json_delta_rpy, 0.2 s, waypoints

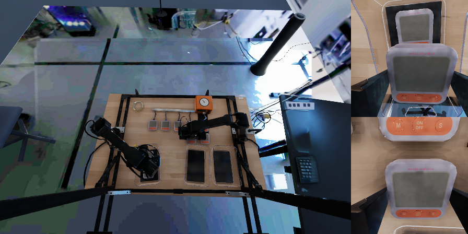R -9 -101 25, 0 -2 -100, -1 -100 2, 70. L -198 200 144, 0 1 -100, 2 -100 -1, 70. Camera -275 24 1013, 41 0 -91, 1 -100 1

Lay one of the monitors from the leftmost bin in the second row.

{"right": {"position": {"x": 0.0, "y": -0.6, "z": 3.4}, "rotation": {"roll": -0.3, "pitch": 0.0, "yaw": -0.4}, "grip": 1.00}, "left": {"position": {"x": 6.3, "y": -6.1, "z": -0.5}, "rotation": {"roll": 0.5, "pitch": -0.3, "yaw": 0.0}, "grip": 0.70}}
